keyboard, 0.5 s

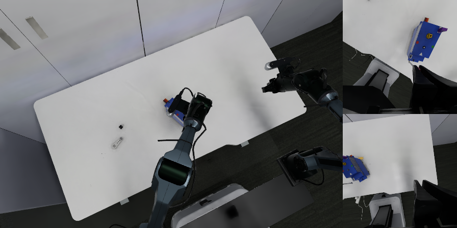R 412 951 380, -9 95 30, 94 -2 33, 16. L 98 1039 258, -7 100 0, 47 3 88, 6. Camera 1229, 2 96 27, 100 -2 0

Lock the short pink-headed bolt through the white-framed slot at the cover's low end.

R> r1 L> a1 f5 i4 e11 j6 x6
